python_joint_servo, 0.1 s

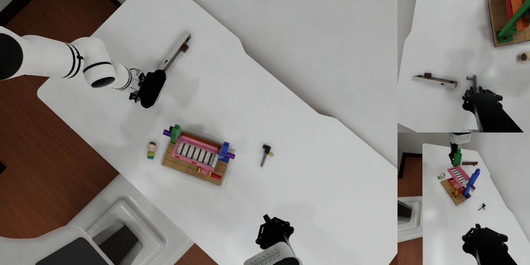R joints 55 53 -10 97 58 5 -183, 342 -229 166, 32 37 -87, 94 -21 26, 0. L joints -72 -92 33 -54 43 -16 49, 377 278 24, 16 5 -99, -95 -27 -17, 25. Camera 319 -14 843, 9 9 -99, 68 -73 0
right.servo_j([0.965, 0.920, -0.166, 1.690, 1.015, 0.094, -3.192])
right.gripper.move(0.000)
left.servo_j([-1.254, -1.613, 0.574, -0.937, 0.749, -0.275, 0.860])
left.gripper.move(0.025)

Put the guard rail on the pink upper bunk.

left.servo_j([-1.228, -1.631, 0.554, -0.893, 0.750, -0.291, 0.883])
left.gripper.move(0.026)
